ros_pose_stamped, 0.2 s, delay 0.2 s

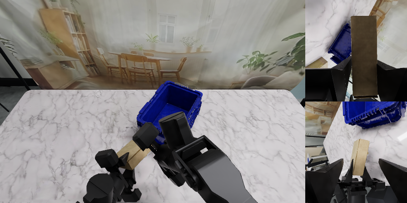R 327 -1 233, 49 46 -74, -39 -64 -66, 72. L 334 71 164, 90 -28 -32, 42 44 80, 28. Camera 87 -10 707, 69 1 -73, 2 -100 0
right_pose: {position: {x: 0.3274, y: -0.0015, z: 0.2328}, orientation: {x: -0.889, y: 0.281, z: -0.177, w: 0.317}}
right_gripper: {position: 0.0721}
left_pose: {position: {x: 0.3336, y: 0.0714, z: 0.1636}, orientation: {x: 0.492, y: 0.646, z: 0.197, w: 0.549}}
left_gripper: {position: 0.0277}

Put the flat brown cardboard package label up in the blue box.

right_pose: {position: {x: 0.3275, y: -0.0015, z: 0.2338}, orientation: {x: -0.888, y: 0.280, z: -0.178, w: 0.317}}
left_pose: {position: {x: 0.3390, y: 0.0658, z: 0.1661}, orientation: {x: 0.454, y: 0.662, z: 0.180, w: 0.568}}
left_gripper: {position: 0.0210}
